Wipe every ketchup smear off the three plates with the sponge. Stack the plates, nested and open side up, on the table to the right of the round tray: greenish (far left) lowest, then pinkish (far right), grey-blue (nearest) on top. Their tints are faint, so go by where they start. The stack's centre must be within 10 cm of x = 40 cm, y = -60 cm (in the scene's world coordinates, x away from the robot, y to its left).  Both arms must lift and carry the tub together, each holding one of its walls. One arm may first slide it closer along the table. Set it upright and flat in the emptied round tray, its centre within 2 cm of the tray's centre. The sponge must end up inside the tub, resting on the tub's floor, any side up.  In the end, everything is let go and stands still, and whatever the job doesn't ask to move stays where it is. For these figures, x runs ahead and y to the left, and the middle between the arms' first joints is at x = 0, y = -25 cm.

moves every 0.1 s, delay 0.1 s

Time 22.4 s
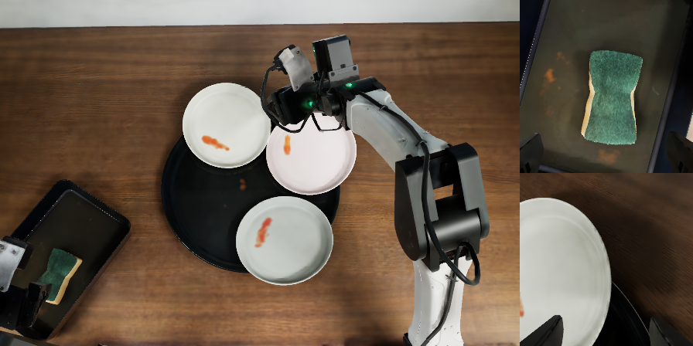C568 R510708373443573538573525563054 L402703283511589544596501473079

R493497502
R493497502
R494497502
R496498502
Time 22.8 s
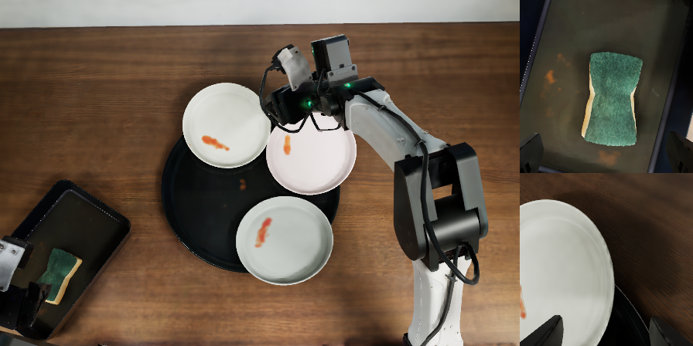C568 R509707373442572537573525564054 L402703283511589544596501473079

R498499502
R499499502
R499499501
hold
R499499501
R495504504 L503505506500502500500
R491509506 L507510512500503500500
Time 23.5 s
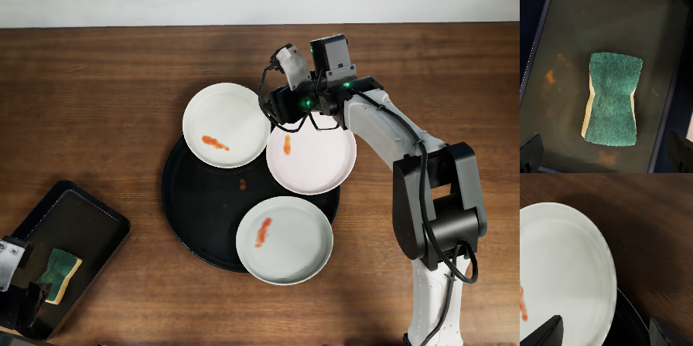C568 R508707374441572538572525565054 L402703283511589545596501473079

R485518509 L512521517500505500500
R482524510 L519531519499506497500
R484522510 L521542511497503495500
R488518509498502499500 L517546503497501495500
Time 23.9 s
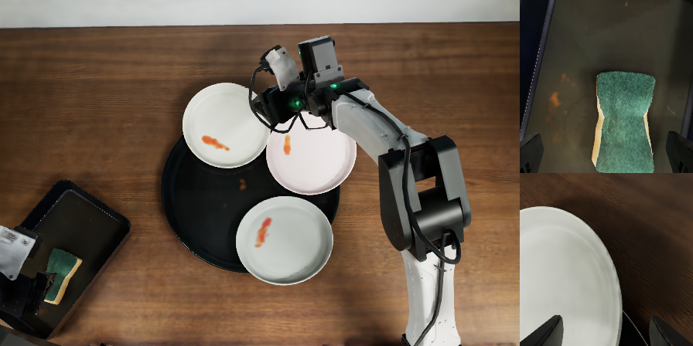C568 R501714377440571536570525567054 L402710290511588546594506466079

R493510509499503499500 L515541497497499495500
R497506508500503499500 L515536495497499495500
R500504505500503498500 L513526496497500496500
R502503504500503498500 L513520496497500496500
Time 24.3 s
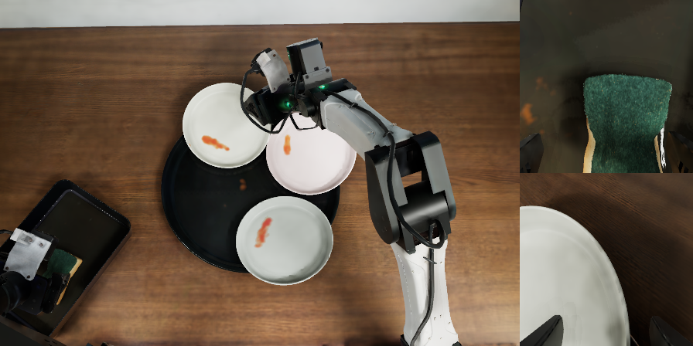C568 R499717378440572536570526567054 L403720290512588546594504467079

R502501504500503499500 L512513496497500497500
R503501503499503499500 L512510496497500497500
R503501503499503499500 L512508496498500497500
R503502503499503499500 L511508496498500497500
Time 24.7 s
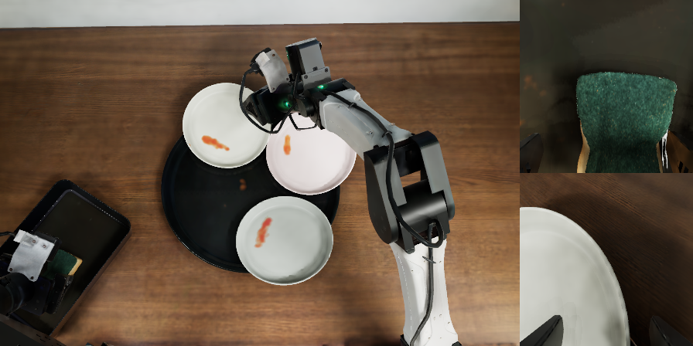C568 R499717379440571536570525567054 L403722290512588545594504467079

R503503502499503499500 L511508496498500497500
R503503502499503499500 L511507496498500498500
R503503502499503499500 L511507497498500498500
R503503502 L511507497498500498500
R503503502 L510507497498500498500
R503503502 L510507497498501498500
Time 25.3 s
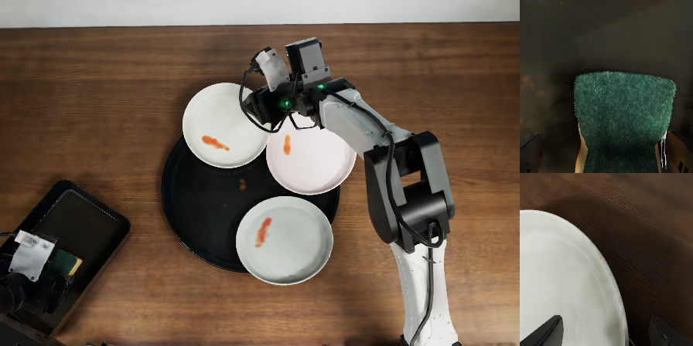C568 R499717379441572537571525566054 L403722290512588545594503467079

R502502501 L510507497498501498500
R502501501 L510507497498501498500
L510506497498501498500
L510506497498501498500
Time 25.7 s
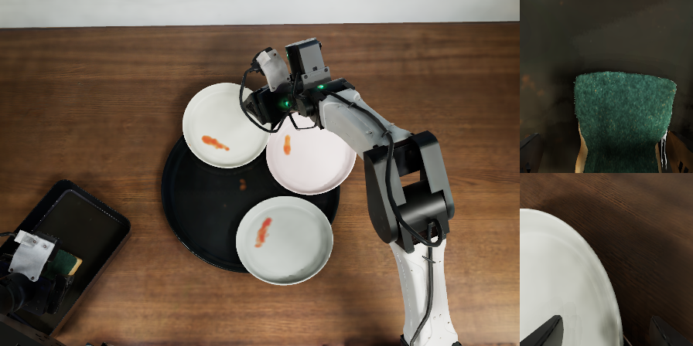C568 R499717379442572537572525565054 L404722290513588545594503467079

L509506497
L508505497
L508505497
L507505497
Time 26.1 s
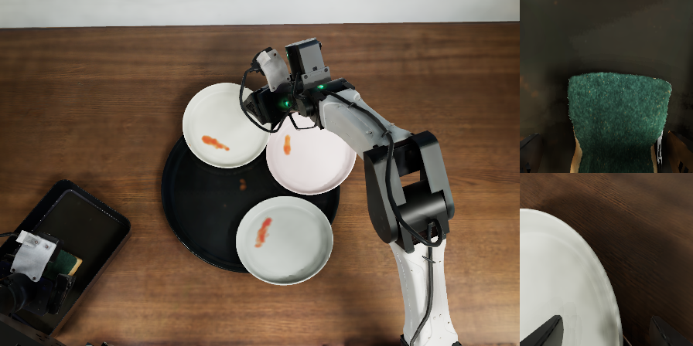C568 R499717379442572537572525564054 L404722290513588545594503467079

L507505497
L507505497
L507505497
L507505497
L506504498
L503502499
L501501499
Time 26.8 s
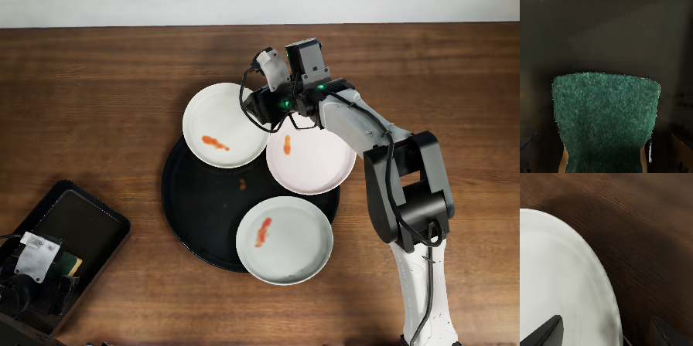C568 R499717379442572537572525564054 L406723290515589544594501466079

hold
hold
R500500500500500500460 L500501499499499500460
R500500500500500500460 L500501499499499500460
R500500500500500500467 L500501499499499500460
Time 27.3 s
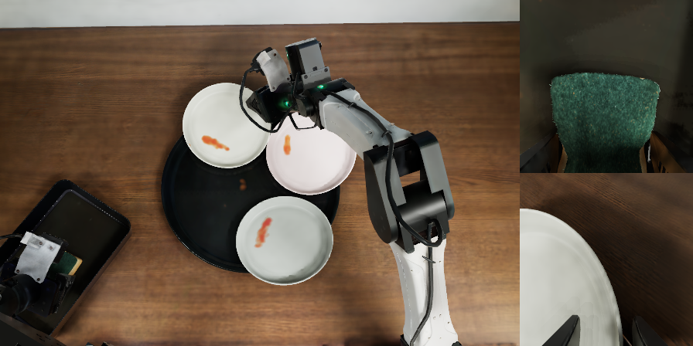C568 R499717379442572537572525564015 L406723290514589544594501466046

R500500500500500500484 L501501499499500500460
L501501499499500500460
L501500499499500500460
hold
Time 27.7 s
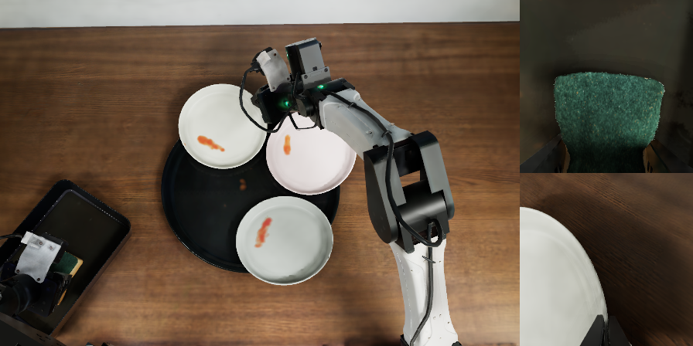C568 R499717379442572537572525564003 L406724290514589544594501466046

hold
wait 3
L500484500500499500507
L500468500
L498444506
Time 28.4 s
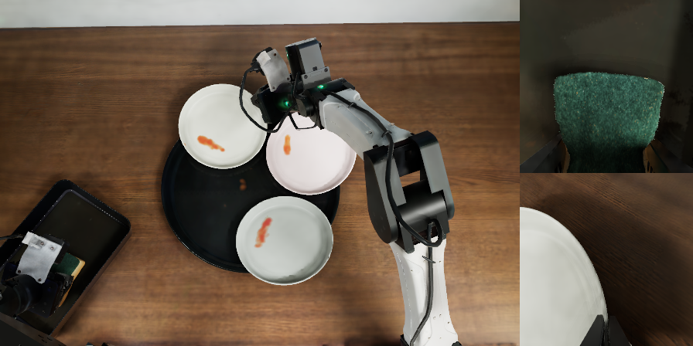C568 R499717379442572537572525564003 L408722288517589542594498466046

L492426515504499506500
L506436533507497508500
L524455547508495507500
L542476554506492503500
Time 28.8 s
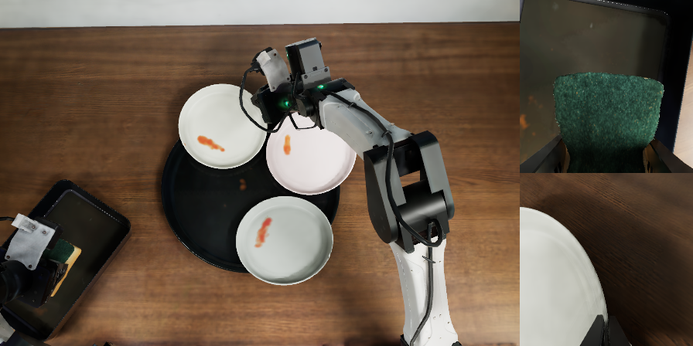C568 R499717379442572537572525564003 L414703296515589544593503462046

L547487554505487500500
L551496550503484497500
L550500547501482496500
L547499548502481497500
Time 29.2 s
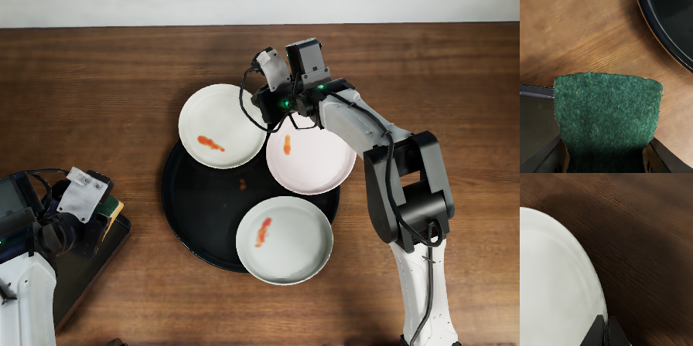C568 R499717379442572537572525564003 L432699313513585551592509462046

L544501550501480498500
L542498553502481499500
L540491560505481501500
L540487564508482502500
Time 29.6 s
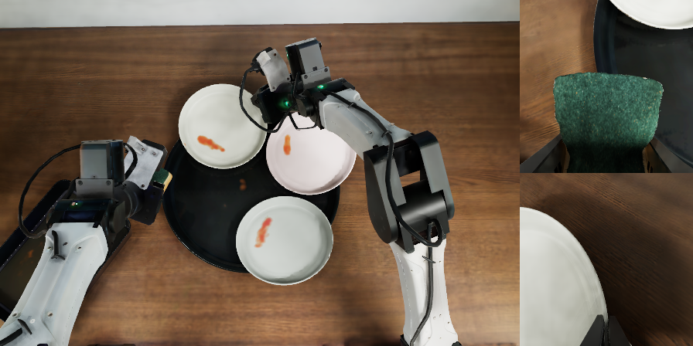C568 R499717379442572537572525564003 L454702330509586551595507471046

L542486565509483502500
L542493564509485502500
L541500564509486502500
L532508553507489502500
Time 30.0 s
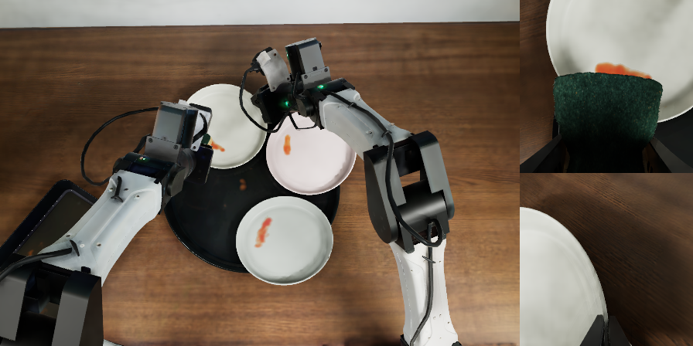C568 R499717379442572537572525564003 L473704348504583555597510479046

L523512543506491501500
L512507531505493501500
L507501526505494501500
L503494520505496500500
